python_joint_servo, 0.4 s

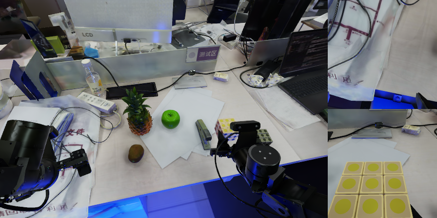R joints 23 61 17 27 28 9, 328 -243 129, 95 -9 -30, -10 -100 -1, 56. L joints -15 71 67 -63 -10 -25, 274 253 170, 39 6 -92, 20 -98 2, 84. Camera 75 25 603, 64 -12 -76, -19 -98 0
right.servo_j([0.408, 1.073, 0.296, 0.465, 0.488, 0.159])
right.gripper.move(0.056)
left.servo_j([-0.268, 1.239, 1.174, -1.093, -0.173, -0.445])
left.gripper.move(0.084)

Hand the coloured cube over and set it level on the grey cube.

right.servo_j([0.158, 0.874, 0.182, 0.390, 0.309, 0.096])
right.gripper.move(0.045)
left.servo_j([-0.227, 1.220, 1.155, -1.067, -0.182, -0.380])
left.gripper.move(0.085)
